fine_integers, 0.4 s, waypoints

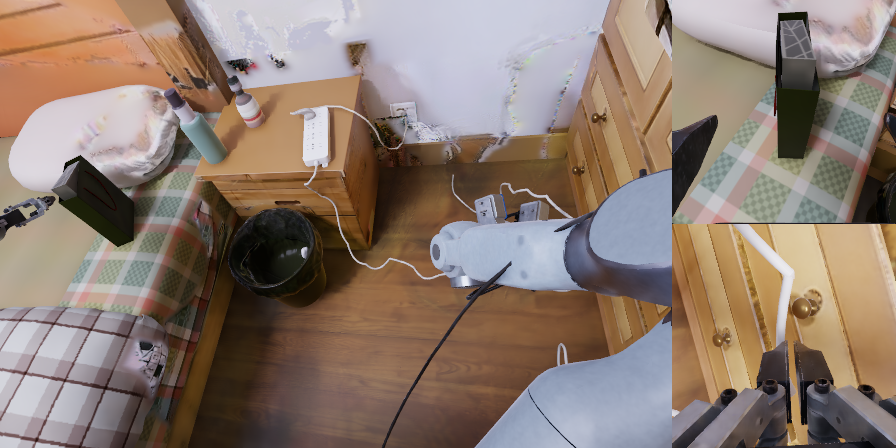R 398 -593 459, 11 -82 -55, -39 -55 74, 5. L 645 463 727, 83 17 -53, 20 -98 0, 101. Camera 75 -248 1186, 58 14 -81, -13 -96 -26
39768,-59271,45911,21476,-3755,3529,490,64510,46320,72714,-26498,-2721,-14663,10125

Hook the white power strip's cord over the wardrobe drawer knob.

39462,-59990,47371,20820,-4925,3821,0,64509,46345,72700,-26500,-2703,-14661,10106
